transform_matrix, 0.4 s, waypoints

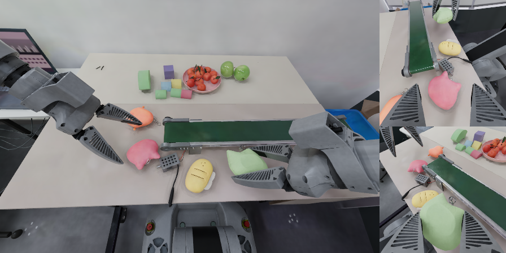R 431 -89 118, 29 49 -82, 77 -63 -10, 95. L 505 234 115, -14 -60 -79, -97 23 0, 118. Camera 309 76 488, 55 -4 -84, -2 -100 3
right matrix: 0.571 0.768 0.290 0.431 0.602 -0.632 0.488 -0.089 0.558 -0.104 -0.823 0.118; gripper: 0.095
left matrix: -0.176 -0.974 -0.141 0.505 -0.766 0.226 -0.602 0.234 0.618 0.003 -0.786 0.115; gripper: 0.118

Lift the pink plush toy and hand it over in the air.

right matrix: 0.535 0.784 0.315 0.431 0.654 -0.621 0.433 -0.091 0.535 -0.026 -0.845 0.085; gripper: 0.089
left matrix: -0.231 -0.960 -0.158 0.518 -0.809 0.280 -0.516 0.259 0.540 0.008 -0.842 0.098; gripper: 0.120
